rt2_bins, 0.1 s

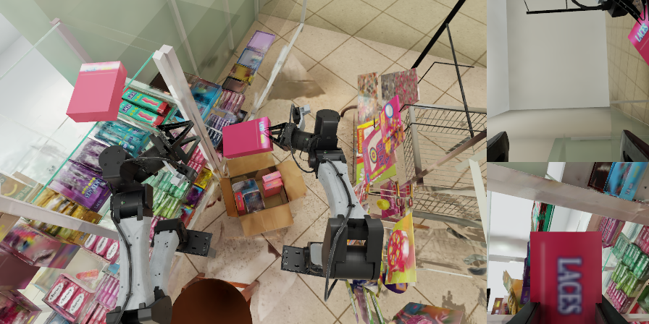R 332 -33 817, 26 94 -22, 20 -27 -94, 31. L 227 147 955, 73 -68 3, 5 1 -100, 75. Camera -72 -74 1496, 40 13 -91, 16 -98 -7

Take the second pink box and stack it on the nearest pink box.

0 127 128 133 131 131 127 191 128 127 127 128 128 126 61
